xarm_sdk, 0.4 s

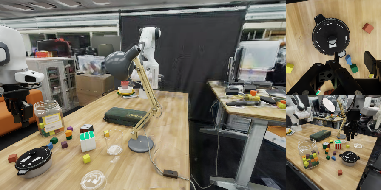R 347 181 217, -4 10 -99, -5 99 11, 48. Camera 144 -467 493, 84 46 -30, 48 -88 2
arm.set_servo_cartesian([347.4, 181.2, 216.8, 173.9, -1.8, -176.9])
arm.set_gripper_position(465)

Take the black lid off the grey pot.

arm.set_servo_cartesian([346.9, 167.1, 155.0, 177.6, -0.6, -179.1])
